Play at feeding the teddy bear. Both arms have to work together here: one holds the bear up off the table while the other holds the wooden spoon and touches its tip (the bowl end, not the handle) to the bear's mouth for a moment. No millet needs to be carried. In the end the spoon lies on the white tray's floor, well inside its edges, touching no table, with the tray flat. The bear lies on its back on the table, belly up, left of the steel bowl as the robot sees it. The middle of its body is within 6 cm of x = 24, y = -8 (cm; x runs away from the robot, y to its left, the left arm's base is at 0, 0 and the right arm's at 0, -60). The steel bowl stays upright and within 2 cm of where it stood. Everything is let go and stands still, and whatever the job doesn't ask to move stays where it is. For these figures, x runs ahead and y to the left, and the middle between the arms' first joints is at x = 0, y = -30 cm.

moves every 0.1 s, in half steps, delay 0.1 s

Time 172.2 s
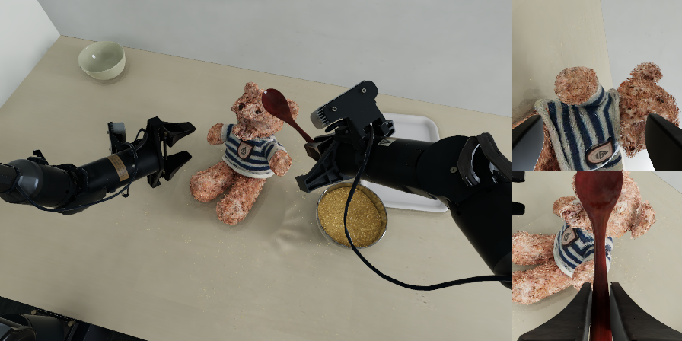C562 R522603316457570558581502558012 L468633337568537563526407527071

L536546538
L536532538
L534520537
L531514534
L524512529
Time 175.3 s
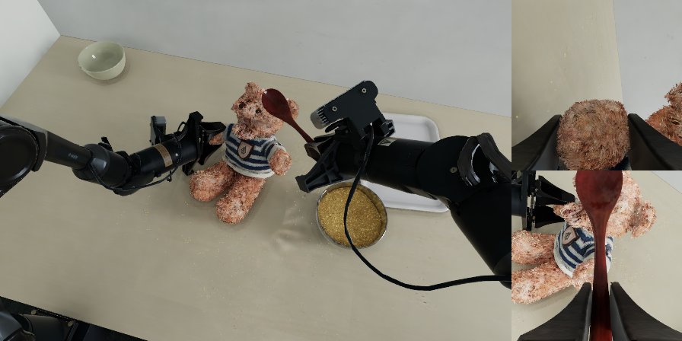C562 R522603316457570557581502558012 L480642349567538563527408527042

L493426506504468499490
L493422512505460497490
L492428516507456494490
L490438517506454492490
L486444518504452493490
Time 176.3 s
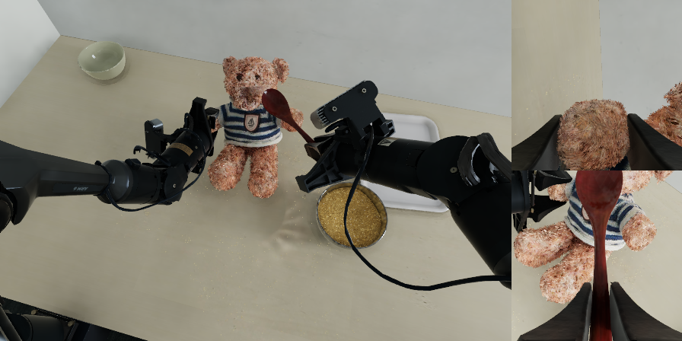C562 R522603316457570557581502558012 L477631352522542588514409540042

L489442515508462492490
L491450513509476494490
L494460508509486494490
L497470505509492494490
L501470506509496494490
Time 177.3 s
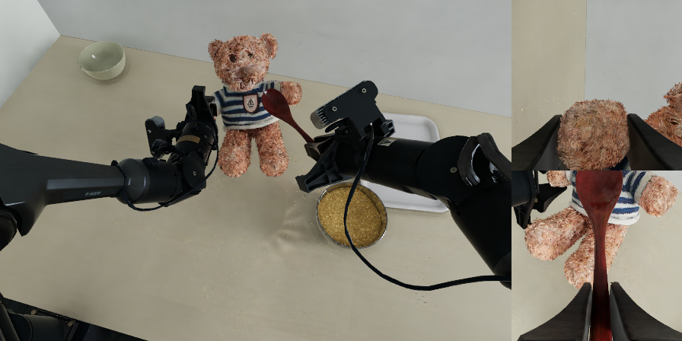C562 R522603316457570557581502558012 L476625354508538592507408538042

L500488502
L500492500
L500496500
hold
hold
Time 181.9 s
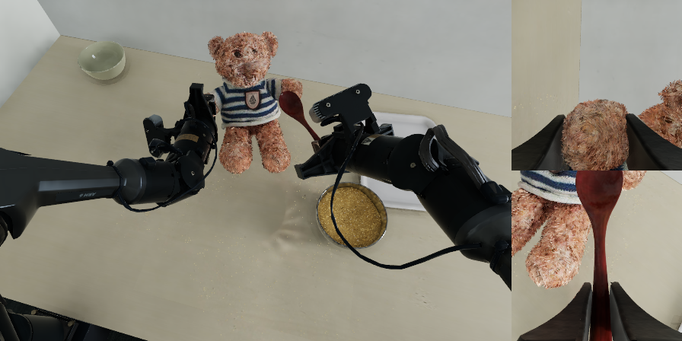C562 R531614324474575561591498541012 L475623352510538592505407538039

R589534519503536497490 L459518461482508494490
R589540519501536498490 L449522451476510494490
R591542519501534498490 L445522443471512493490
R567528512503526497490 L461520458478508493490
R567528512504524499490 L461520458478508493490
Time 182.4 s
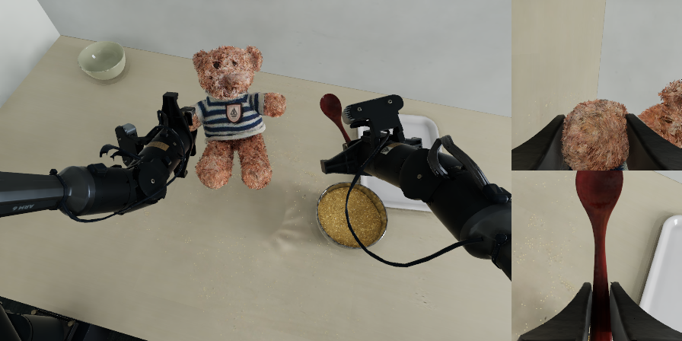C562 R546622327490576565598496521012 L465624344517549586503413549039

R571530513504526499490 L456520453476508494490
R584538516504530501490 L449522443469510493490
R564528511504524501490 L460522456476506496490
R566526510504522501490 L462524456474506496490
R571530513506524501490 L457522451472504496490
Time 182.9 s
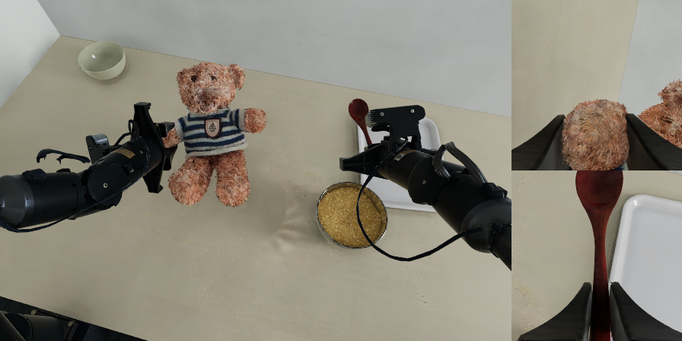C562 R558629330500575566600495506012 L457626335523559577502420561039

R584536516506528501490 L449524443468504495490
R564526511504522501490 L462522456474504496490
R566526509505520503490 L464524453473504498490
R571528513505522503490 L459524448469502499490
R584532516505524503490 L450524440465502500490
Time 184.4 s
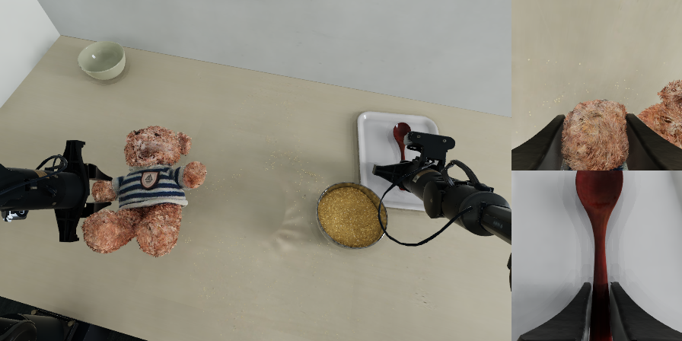C562 R584655334514576564598500478012 L428633307519592535503464593039

R510500506 L478546462478498503490
R509494504 L493550471482498502490
R509492504 L499550478486500501490
R509492504 L500542484490500502490
R509492504 L502536485492500502490
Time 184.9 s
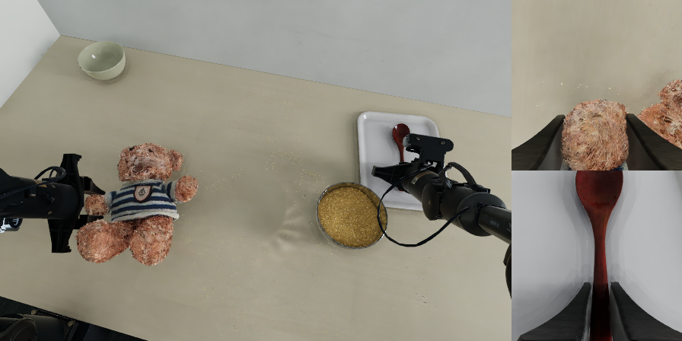C562 R584656334514575564598500478012 L424639304516594529501470595039

R509492504 L505528486492500500490
R509492502 L505528486492500500490
R506494501 L502530485490500500490
R504496501 L502532485490500500490
L504532483490500500490
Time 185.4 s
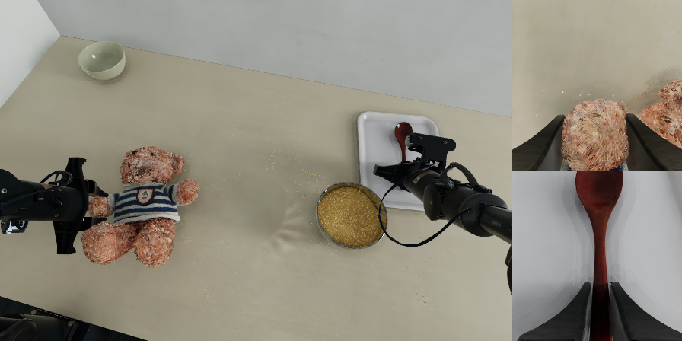C562 R586655335515574565597500478012 L424643304514594530502470595039

L504526484491500498490
L504522483491500498490
L504520483489500498490
L503520481489500498490
L503520481489500498490
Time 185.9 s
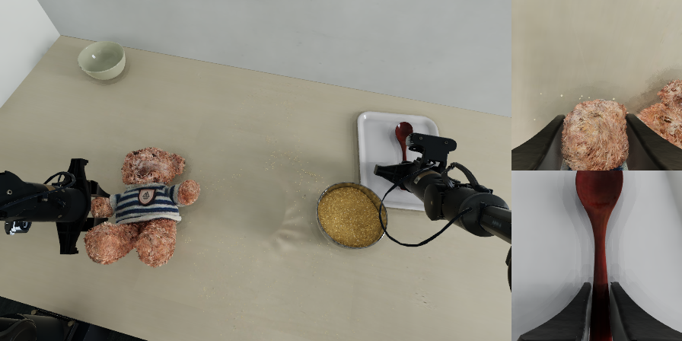C562 R586655335515574565597500477012 L424643305514594530502469595038

L503520481489500498490
L502518481489500498490
L502514481492502500490
L502512483492502500490
L500510484494502499490
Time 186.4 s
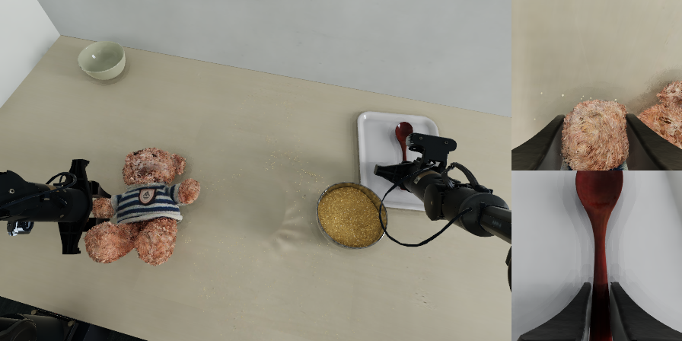C562 R586655335515574565597500477012 L424644305515594529500470596038

L501508485494502501490
L499506488
L500504492
L501504494
L501502494
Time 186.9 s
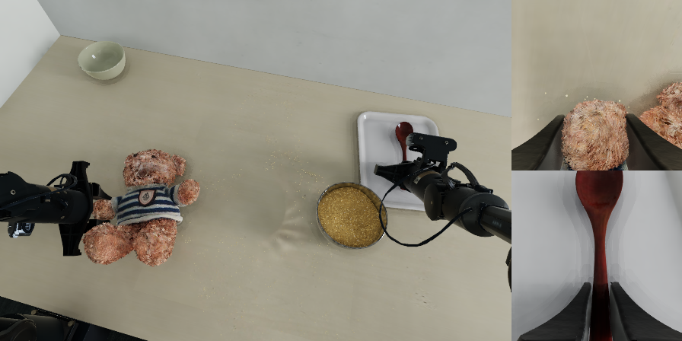C562 R586655335515574565597500477012 L424645304515595528499471596038

L501502494
L501502496
L501502496
L501502496
hold
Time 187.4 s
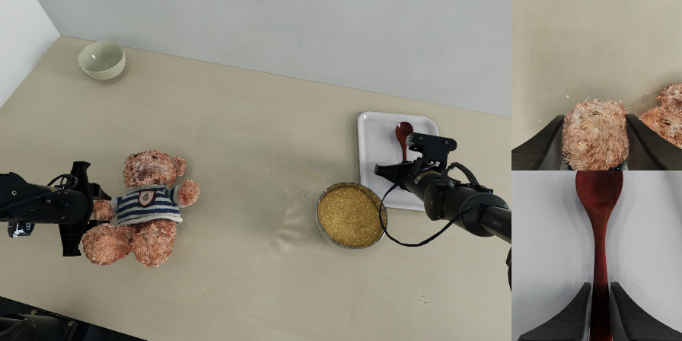C562 R586655335515574565597500477012 L424645304514595528500472596038

L499500496
L499500496
R500500498500500500524 L500500498500500498532
R500500498500500500524 L500500498500500498532
R500500498500500500517 L500500500500500498526
L499488523508496498507
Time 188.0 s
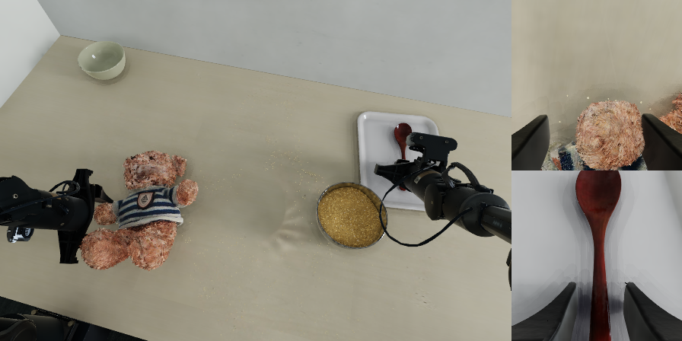C562 R586654335515574566597500477034 L425647299515597521504478597068

L498486527512494499500
L500486527510494500500
L500488525510494500500
L499488523508496498500
L499492515506498501500
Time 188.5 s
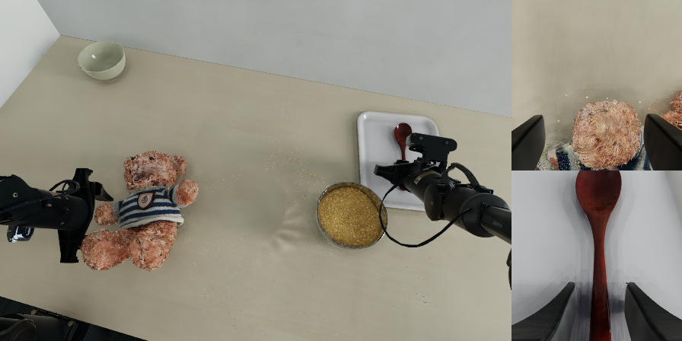C562 R586655334515574565597500478034 L425647301515596524502476597069

R500480500 L497476503
R500458500 L494458491
R498428482500502498500 L485434481500502498500
R495408464 L480422470
R491400449497504497500 L468410469
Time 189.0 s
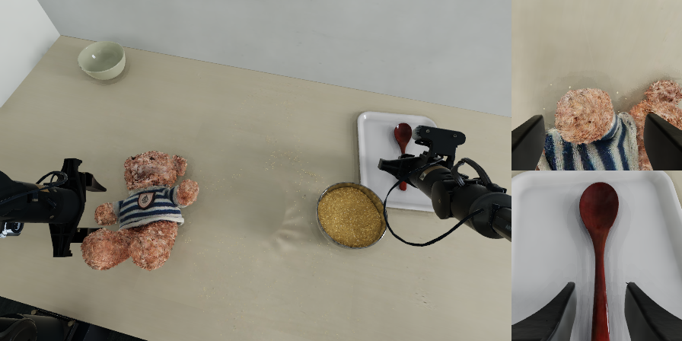C562 R586643333516572567597500477034 L423636302516595528498472596069

R488402441495504497500 L458404471496506501500
R486426450494502499500 L461418475497506503500
R486446458494500499500 L470436477497506503500
R489476474492500502500 L481466482497506503500
R490496484492498502500 L490486486497506503500
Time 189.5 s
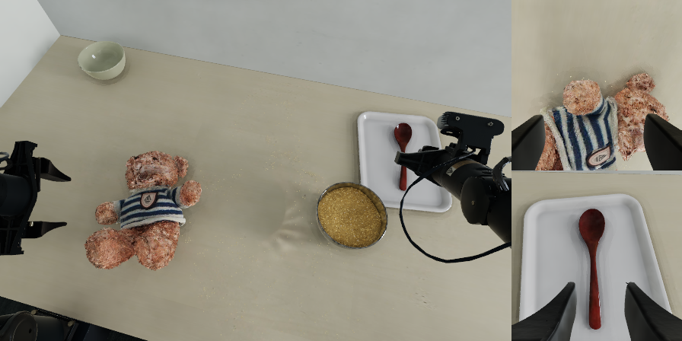C562 R584625325519571568597499474034 L417620299517594528499472596069

R494508491494498499500 L496498491497504503500
R495508495 L498500492
R495506495 L498498492
R493506498 L498498492
R493506498 L499500494
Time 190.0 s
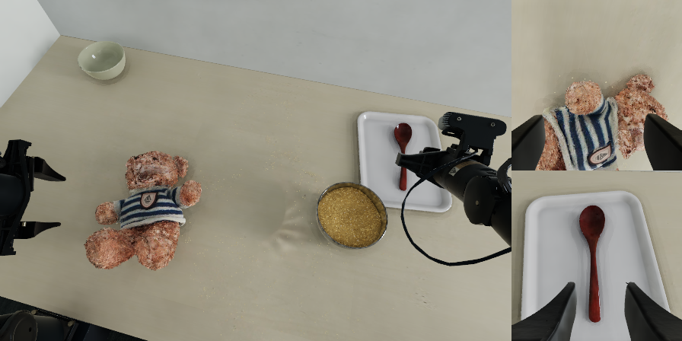C562 R584626324519572566597498475034 L416620299517595527500472596069

R495504497 L499500496
hold
hold
hold
hold
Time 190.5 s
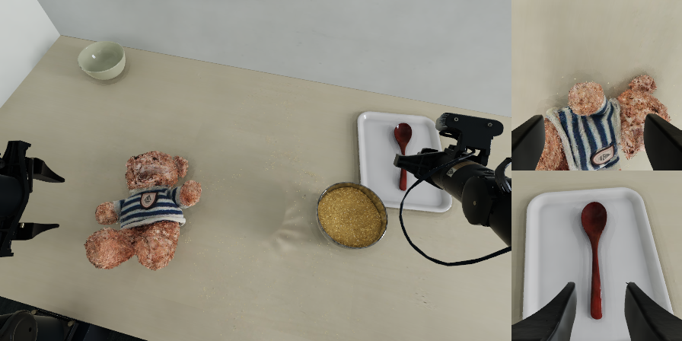C562 R583626324519573566597498475034 L416620298516595527500473596069

hold
hold
hold
hold
hold
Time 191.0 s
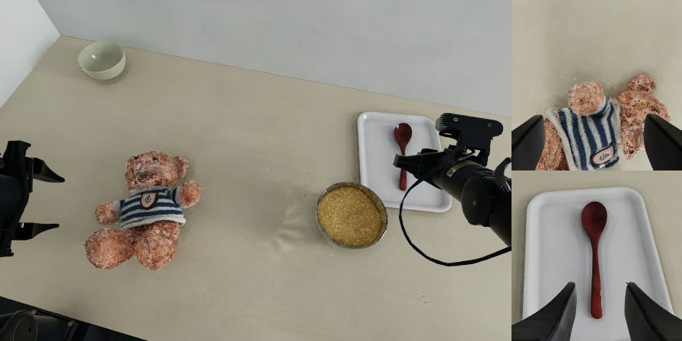C562 R583626324518573566597498475034 L416620298516595527500473596069

hold
hold
hold
hold
hold
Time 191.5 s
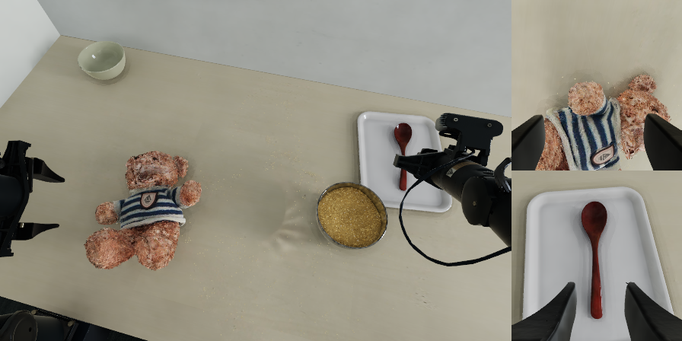C562 R583626324518573566597498475034 L416620298516595527500473596069

hold
hold
hold
hold
hold
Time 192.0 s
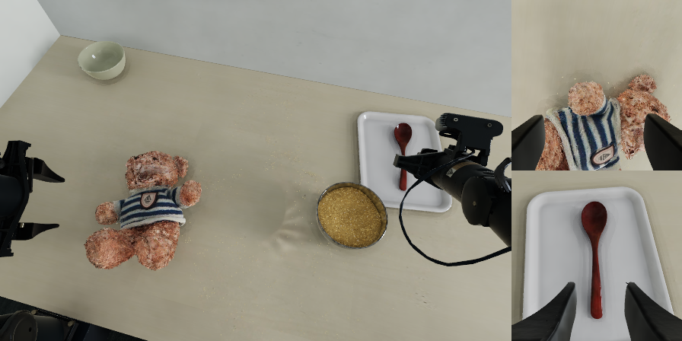C562 R583626324518573566597498475034 L416620298516595527500473596069

done
